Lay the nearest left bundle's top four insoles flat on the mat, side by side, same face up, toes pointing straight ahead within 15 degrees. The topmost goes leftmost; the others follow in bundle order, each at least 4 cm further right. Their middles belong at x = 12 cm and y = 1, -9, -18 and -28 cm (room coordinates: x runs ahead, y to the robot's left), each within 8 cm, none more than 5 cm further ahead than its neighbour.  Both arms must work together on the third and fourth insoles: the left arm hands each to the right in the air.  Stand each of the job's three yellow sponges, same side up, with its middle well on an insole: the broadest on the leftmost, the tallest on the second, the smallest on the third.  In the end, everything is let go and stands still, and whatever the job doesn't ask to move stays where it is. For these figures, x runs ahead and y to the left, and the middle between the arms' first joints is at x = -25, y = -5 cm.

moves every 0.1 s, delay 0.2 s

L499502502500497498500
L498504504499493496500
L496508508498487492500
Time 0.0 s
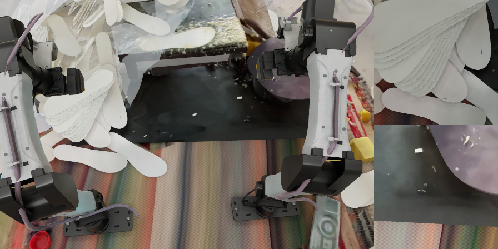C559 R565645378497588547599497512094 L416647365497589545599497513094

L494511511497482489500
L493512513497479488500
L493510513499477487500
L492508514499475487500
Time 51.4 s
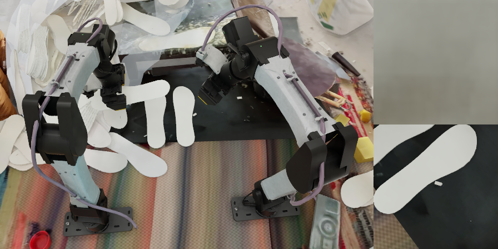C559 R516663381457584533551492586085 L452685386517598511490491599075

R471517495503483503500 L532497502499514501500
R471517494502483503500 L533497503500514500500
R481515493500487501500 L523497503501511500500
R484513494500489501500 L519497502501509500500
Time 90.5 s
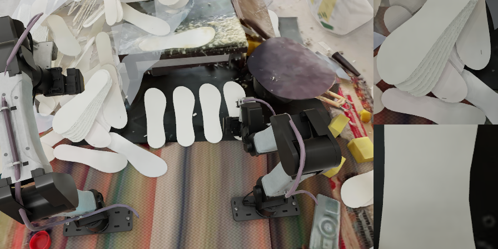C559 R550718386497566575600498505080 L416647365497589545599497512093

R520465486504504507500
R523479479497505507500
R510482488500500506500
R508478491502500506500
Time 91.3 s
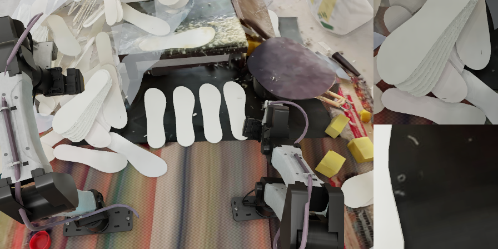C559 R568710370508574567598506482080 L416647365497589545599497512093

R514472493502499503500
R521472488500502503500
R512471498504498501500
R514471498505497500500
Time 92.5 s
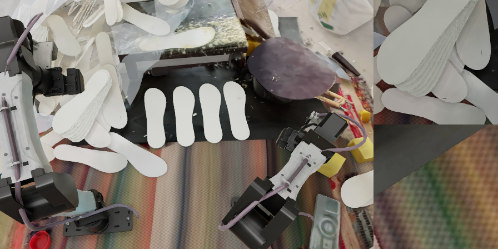C559 R591703347517588545586509450080 L416647365497589545599497512093

R524479491501500496500
R530478488500502495500
R523480495501499495500
R520481497501498494500
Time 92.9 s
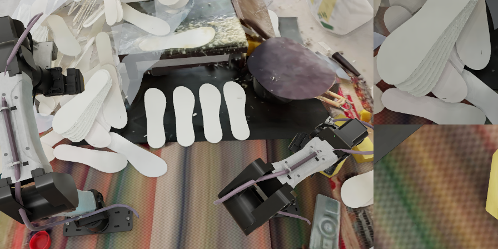C559 R598701340520590538581506442080 L416647365497589545599497512093

R519482497501499494500
R520482496501500494500
R518483497501499494500
R516484498501498494500
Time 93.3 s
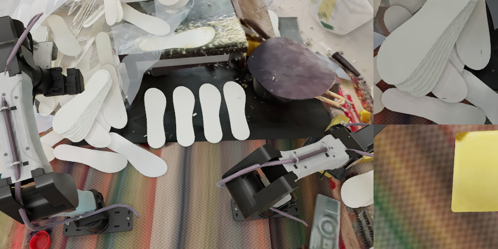C559 R603700336521592534578505438080 L416647365497589545599497512093

R514484500501498493500
R513484501501497494500
R512484502501498494500
R513484502501498494500
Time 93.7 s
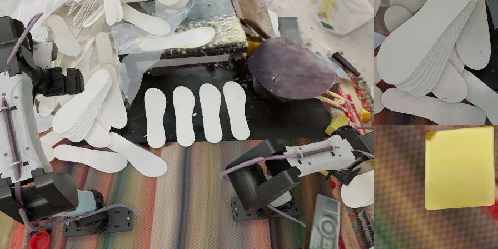C559 R606699333523592531576503435080 L416647365497589545599497512093

R513484501502498494500
R511485503502497494500
R508485505502496494500
R506485507503495494500
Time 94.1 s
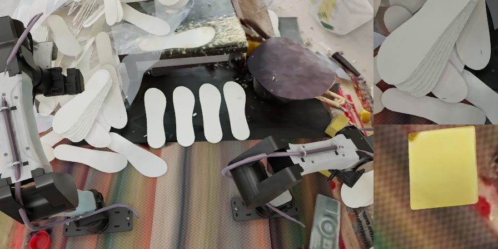C559 R609699331524593528574502433080 L416647365497589545599497512093

R506485508503496494500
R506485508503496495500
R506485508503496495500
R506485508503496495500
R506485508504496495500
R506485508504496495500
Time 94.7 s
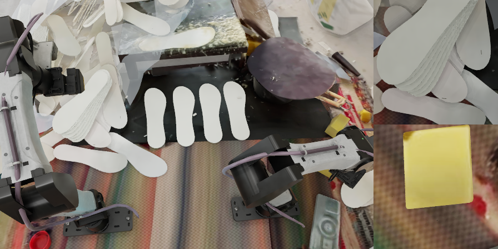C559 R609699331524593528574501433080 L416647365497589545599497512093

R506485508504496495500
R505485508504495495500
R505485509504495495500
R504488508503496495500
R502490507503496496500
R502490507503496496500
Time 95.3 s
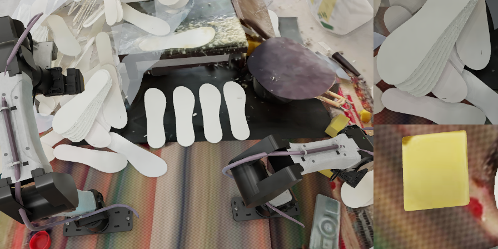C559 R609698331525593528575500434080 L416647365497589545599497512093

R503490507503496496500
R503490507503497496500
R502490507503497496500
R502490507503497496500
R503490507503497496500
R502490507503497496500
R502490507503496496500
R502490507503497496500
R502490507503497496500
R503490507503497496500
R503490507503497496500
R507503513503496496507
R512515519503496496507
R508521518502497499500
R499529514501498503500
R500527512
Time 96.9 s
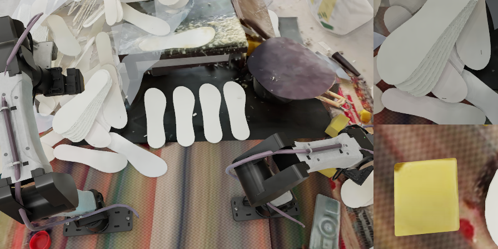C559 R615700335529591530576498435086 L416647365497589545599497512093

R500525512
R497522510
R496517509
R496514507
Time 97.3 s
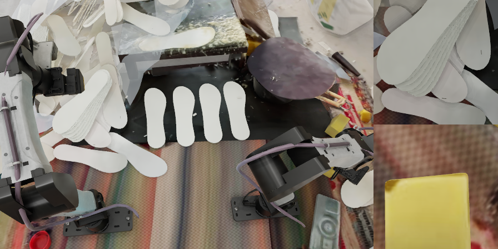C559 R617708338528591531576498435086 L416647365497589545599497512093

R496512507
R496511507
R496511507
R496511507
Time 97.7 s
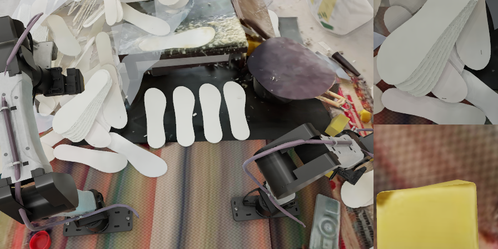C559 R618712339528591530576498435086 L416647365497589545599497512093

R495511506
R494508505
R494505504
R494503505
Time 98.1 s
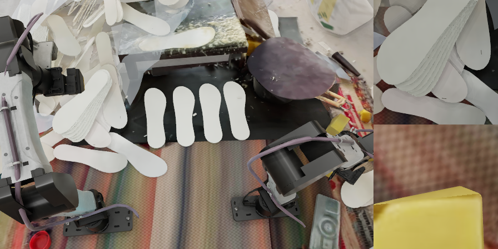C559 R618714339528591530576499435086 L416647365497589545599497512093

R495503505
R495503505
R495502504
R495502504
R495502504
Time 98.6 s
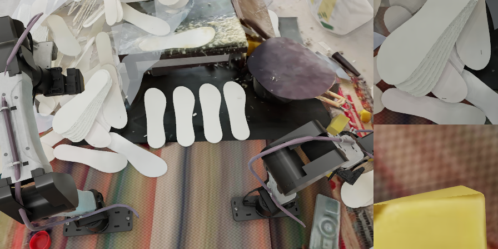C559 R618715340528591530576499435086 L416647365497589545599497512093

R495502504
R495502504
R495502504
R495501504
R497500503
R499499503
R499499502
R499499502
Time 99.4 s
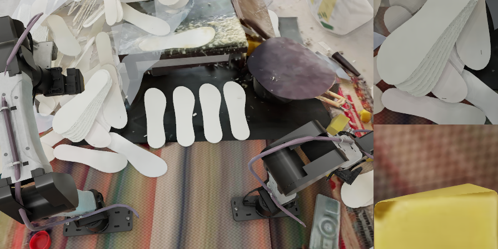C559 R617715340527591530576499436086 L416647365497589545599497512093

R499499502
R499498502
R499498502
R499498502
R499498502
R499498502
R499498502
R500498502
R500498502
R500498502
R500498502
R500498501501500500495
R500498501501500500495
R500498501501500500494
R500498501501500500494
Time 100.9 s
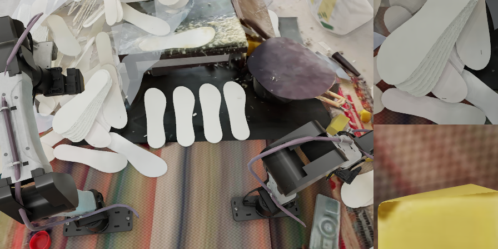C559 R617715340527591531577499436082 L416647365497589545599497512094

R500498501501500500494
R500499501501500500494
R500499501500500500494
R500500501500500500494
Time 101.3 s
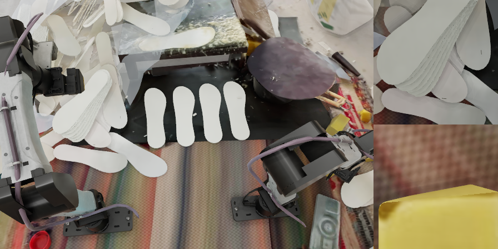C559 R617715340527591531577499436073 L416647365497589545599497512094

R500500501500500500494
R500500500500499500494
R501500500500499500494
R500500500500499500494
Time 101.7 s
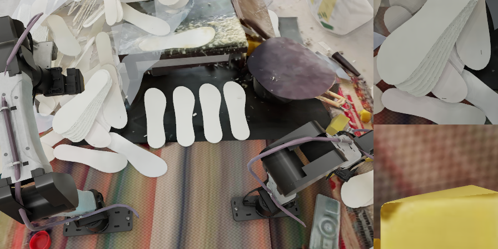C559 R617715341527591531577499436064 L416647365497589545599497512094

R501500500500499500494
R501500500500499500494
R501500500500499500494
R500500500500499500494
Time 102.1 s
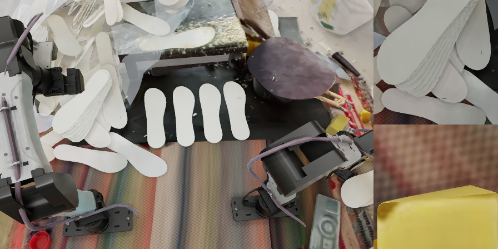C559 R617715341527591531577499436056 L416647365497589545599497512094

R500500500500499500494
R500500500500499500495
R501500500500499500507
R500488500
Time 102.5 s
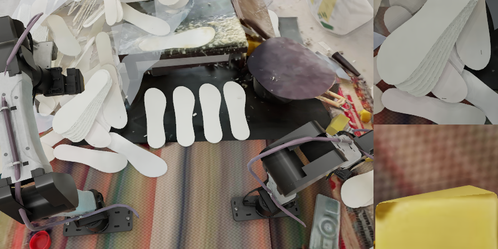C559 R617715341527591531577500436054 L416647365497589545599497512094

R500477500
R495457507500498498500
R492442516501496495500
R485452521502494493500
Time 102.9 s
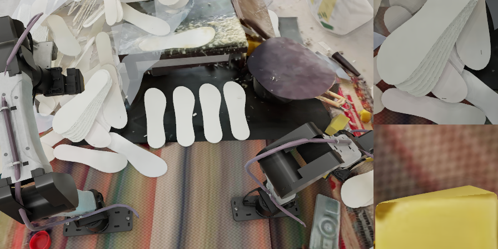C559 R612712339521593529577503436054 L416647365497589545599497512094

R480470521501495494500
R473486518499496497500
R483492511
R483495509499501498500
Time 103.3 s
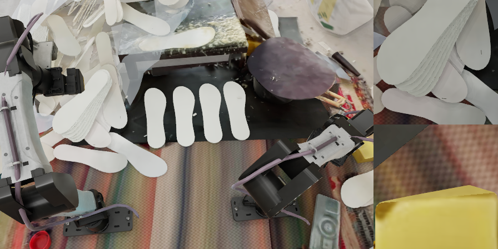C559 R603700348521592534584501446054 L416647365497589545599497512094

R477498510497500498500
R468500513497498499500
R478503506497501499500
R479504505497502499500
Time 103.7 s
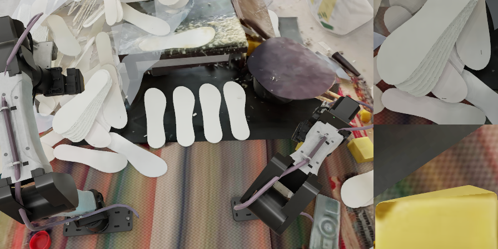C559 R593698354519591537588501453054 L416647365497589545599497512094

R475504507496501499500
R469504511497499499500
R481503506497502498500
R482503506497502498500
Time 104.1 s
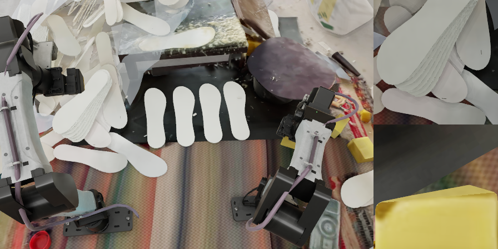C559 R582699359515592537591501460054 L416647365497589545599497512094

R478503509497501498500
R471503514497499498500
R483501511498501497500
R484498515500502497500
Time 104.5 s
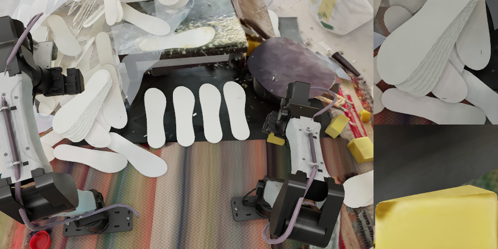C559 R572700362512593536594501466054 L416647365497589545599497512094

R479494520502501496500
R471493525502498497500
R483491522503501497500
R483491523504501497500
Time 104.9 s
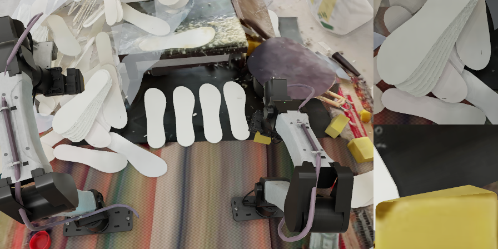C559 R562702365509594533596501471054 L416647365497589545599497512094

R477491525504500496500
R469491528504497496500
R480492523504500497500
R480492524504500497500
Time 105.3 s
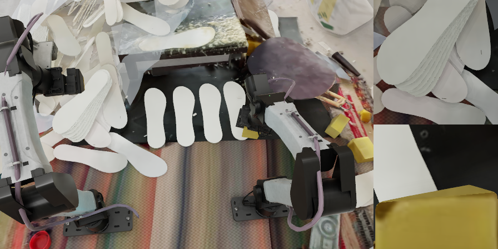C559 R552702370508594534597500477054 L416647365497589545599497512094

R476492526504499497500
R467492530504497497500
R478493524504499497500
R477493524504499497500
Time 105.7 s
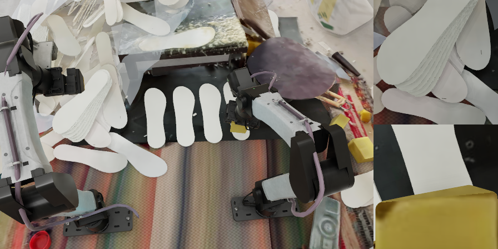C559 R543702376506594534598500482054 L416647365497589545599497512094

R474493526504498497500
R465494529505496497500
R476495524505498498500
R476495524504498498500
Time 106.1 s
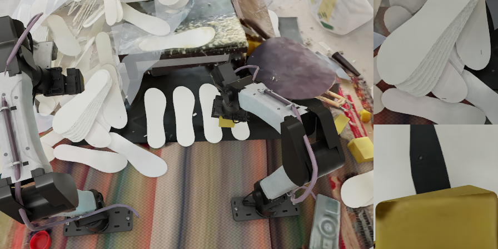C559 R533702381504594535599500488054 L416647365497589545599497512094

R472494526504497497500
R464495529504495497500
R475496522504497497500
R476496523504497497500
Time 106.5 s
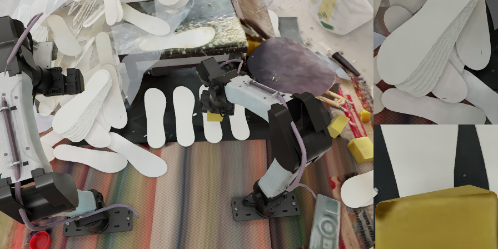C559 R522702387501593536600501495054 L416647365497589545599497512094

R472496525505497497500
R463496529505495497500
R474498522504497497500
R476502522504497497500
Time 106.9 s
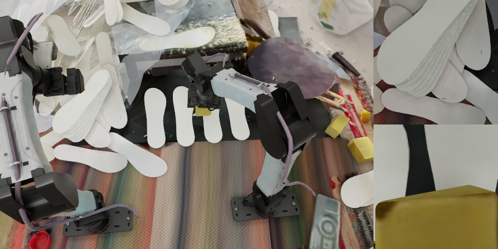C559 R512702392499593537600501501054 L416647365497589545599497512094

R473506523504496497500
R468509525504495497500
R476508520504496497500
R487512516504497497500
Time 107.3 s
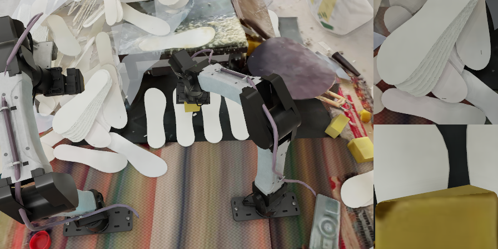C559 R503704397497592538600501505054 L416647365497589545599497512094

R494514513504499497500
R497518511503499496500
R500521508502499495500
R501521505501499495500
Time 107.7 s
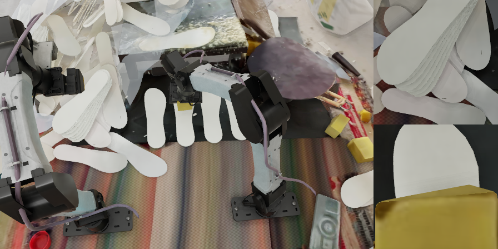C559 R499707400495591540600503507054 L416647365497589545599497512094

R503521503500499494500
R504521501500499494500
R504521501500499494500
R505521501500500494500
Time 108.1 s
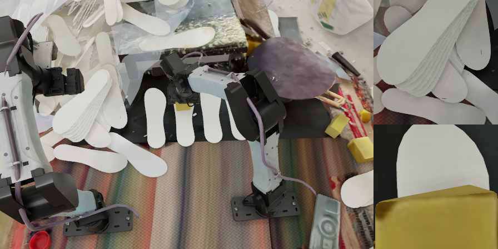C559 R498710402494591541600503508054 L416647365497589545599497512094

R505521501500500494500
R505518501500500494500
R506515500500500494500
R506512501501500495500
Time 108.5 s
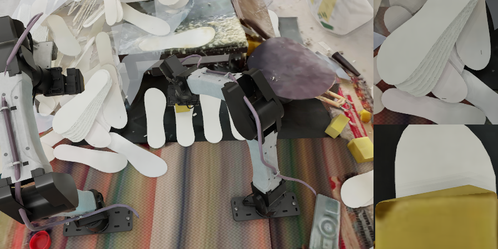C559 R498713402494591540600503508054 L416647365497589545599497512094

R506512502501500495500
R506511501501500495500
R505510502501500495500
R506510501500500494500
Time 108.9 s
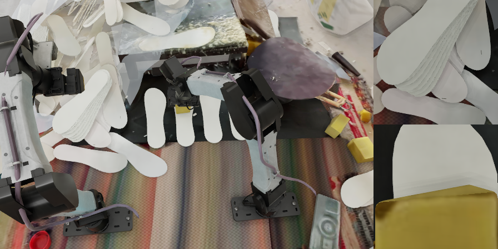C559 R498713402494591541600503508054 L416647365497589545599497512094

R506509502500500494500
R505509502501500495500
R505509502501500495500
R505509502501500495500
R505509502501500494500
R505509502501500495500
R505509502501500495500
R506509502501500495500
R506509502501500495500
R506509502501500495500
R506509502500500495500
R506509502501500495500
R505509502500500495500
R505508502500500495500
R504508502500500495500
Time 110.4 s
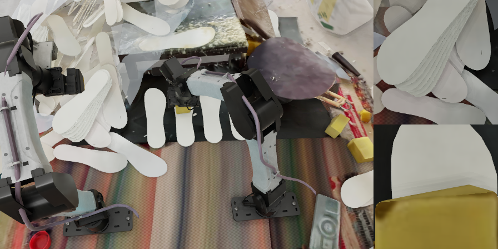C559 R498714402495591541600502508054 L416647365497589545599497512094

R504507502500500496500
R504506502500500496500
R504506502500500496500
R504506502501500496500
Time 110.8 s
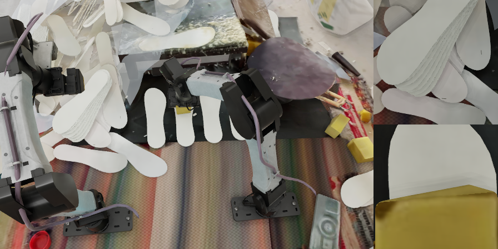C559 R498714402495591541600502508054 L416647365497589545599497512094

R504506502501500496516
R504506502500500496516
R503506501500500496509
R503506501500500496500
R503506502500500496500
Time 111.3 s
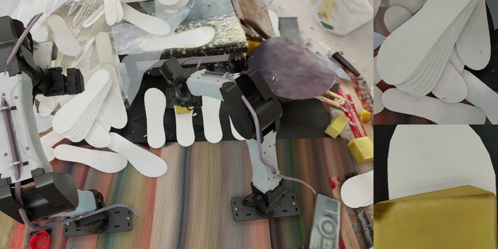C559 R498714402495591541600501508069 L416647365497589545599497512094

R503506502500500496500
R502494503503500498500
R501483504505500500500
R508464503509500503500
R514445502512500506500
R526448499511500506500
R535464496508501504500
R544486491503501500500
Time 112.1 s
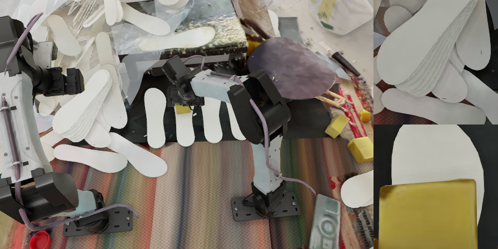C559 R500703400491587548599506509069 L416647365497589545599497512094

R531497493
R528496492
R532493491501499500500
R541491488
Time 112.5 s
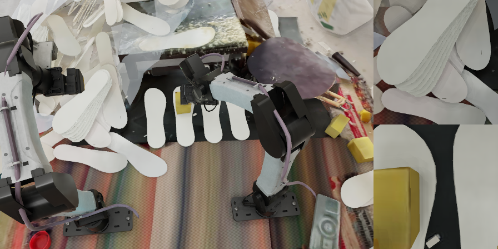C559 R512702397492587549600505508069 L416647365497589545599497512094

R528490494
R527492492
R531496489500499500500
R541496486
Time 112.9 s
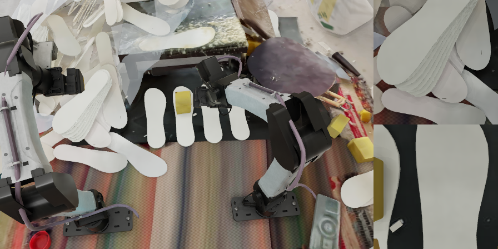C559 R522701393492587549600505507069 L416647365497589545599497512094

R528494492
R527495490500498499500
R531497488
R541498484
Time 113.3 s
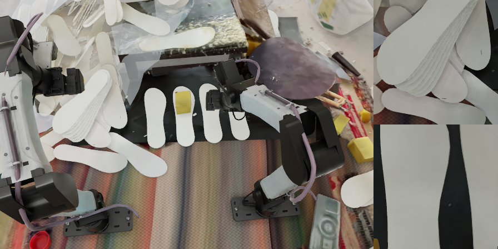C559 R533700389493587549600505505069 L416647365497589545599497512094

R528496490
R526496489500497499500
R529498487499497499500
R539499483
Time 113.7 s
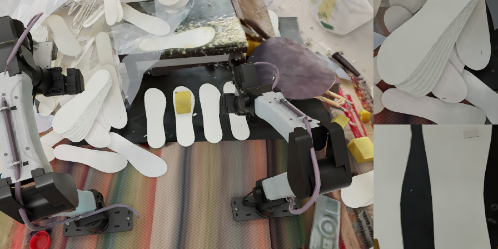C559 R544699385494587549600504504069 L416647365497589545599497512094

R526497489
R524498488499496500500
R528498487499496500500
R537499484
